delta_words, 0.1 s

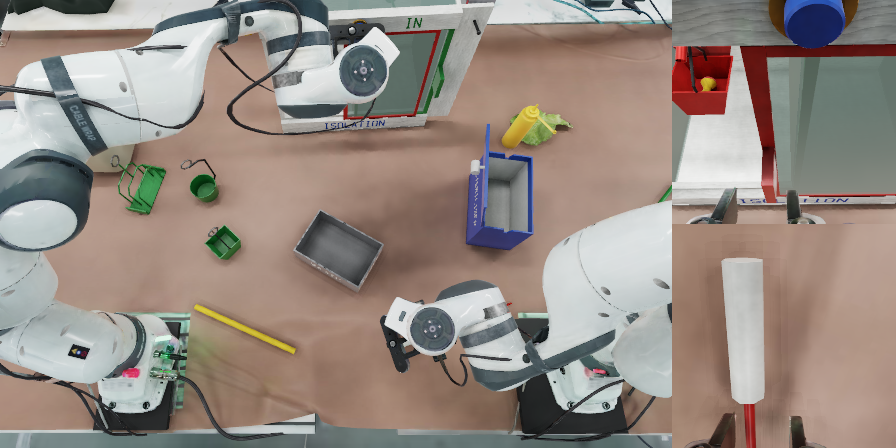R 211 1004 80, 19 98 8, -32 -1 95, 33. L 18 742 598, -5 80 60, 100 1 7, 29. Camera 1037, -1 94 33, 100 1 0

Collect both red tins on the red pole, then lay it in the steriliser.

R left 4 down 8 near 10 tipnear 1 ccw 1 tipleft 1 open 1 L right 0 tipaway 0 open 1
